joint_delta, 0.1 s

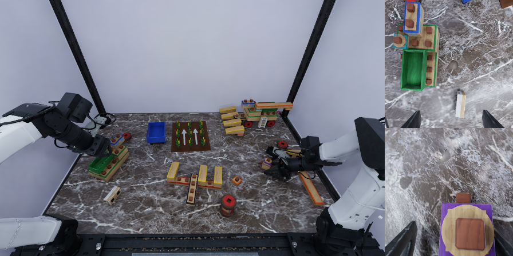R joints -8 97 35 -8 -48 -60, 301 -325 17, 36 69 -63, 86 -50 -6, 63. L joints -18 65 66 -67 -1 0, 240 331 201, 39 -11 -91, -26 -96 0, 63. Camera -179 3 660, 76 1 -65, 0 -100 -1

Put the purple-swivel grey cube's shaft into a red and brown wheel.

R502505503528523507501 L500500500500500500501
